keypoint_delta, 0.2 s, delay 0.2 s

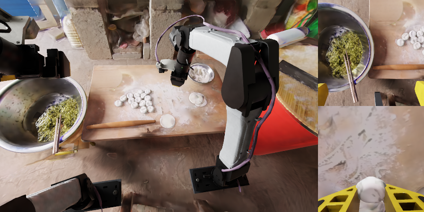R 120 514 435, -2 100 4, 26 -4 97, 24. L -268 287 249, -5 90 44, 99 -1 14, 94. Camera 601, 6 86 50, 100 -7 0

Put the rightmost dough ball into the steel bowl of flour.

R553499537489500513513500492 L500500500504500501496500499
